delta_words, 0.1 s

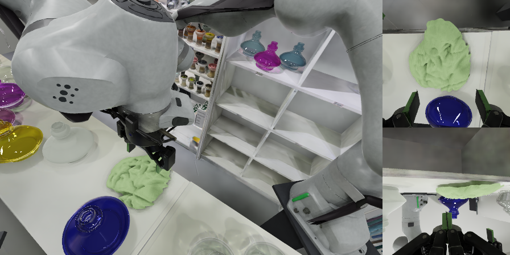R -126 462 431, -21 46 -86, 97 1 -24, 0. L -76 392 249, -8 99 8, 84 11 -53, 88. Camera 538, 8 72 68, 99 -10 0

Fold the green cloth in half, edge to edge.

R left 16 up 2 near 3 tipnear 3 cw 1 L right 13 down 2 near 2 tipnear 1
